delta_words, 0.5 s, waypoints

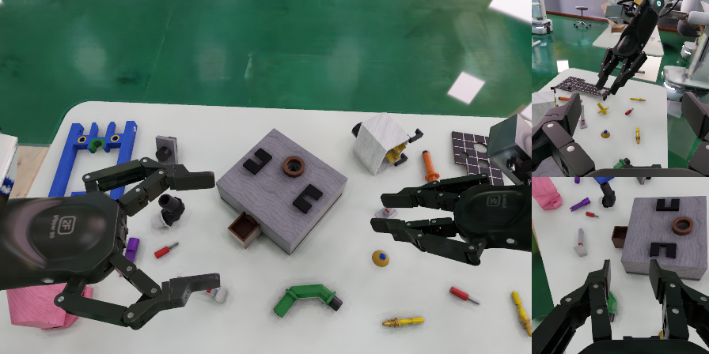R 145 400 166, -76 59 29, 49 21 85, 40. L -49 276 105, 98 14 14, 15 -11 -98, 95. Camera 651, -3 87 49, 100 3 0

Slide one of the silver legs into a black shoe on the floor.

R right 98 down 131 away 72 tipnear 11 cw 19 tipright 27 open 1
